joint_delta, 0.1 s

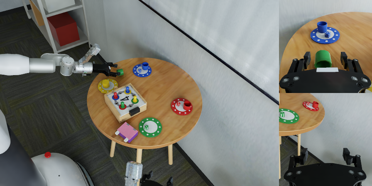R joints -19 66 -10 -89 32 -15 11, 453 -399 117, 85 35 -39, 50 -78 38, 70. L joints -14 24 23 -67 -25 0 -2, 597 230 50, 92 -21 -35, -22 -98 0, 58. Camera 223 -614 911, 35 56 -75, 86 -51 2

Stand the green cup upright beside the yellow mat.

R499501501499501500500500 L494500500498499524499500
